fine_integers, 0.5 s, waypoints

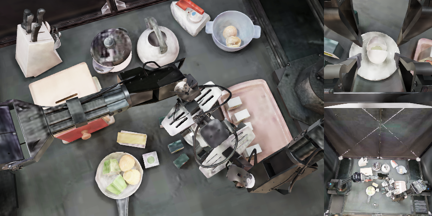R -9 -138 25, 64 15 -75, 37 -92 13, 58. L 17 -128 42, -28 -25 -93, 36 -92 14, 58. Camera -94 -8 709, 25 -6 -97, -30 -95 -2
-939,-13824,2527,-28585,-6330,-11047,5831,1658,-12841,4197,28596,5065,-4766,5821

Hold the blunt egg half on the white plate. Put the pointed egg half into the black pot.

-803,-13831,2350,-28618,-6295,-11057,2304,1603,-12505,2800,28840,5149,-4730,2290
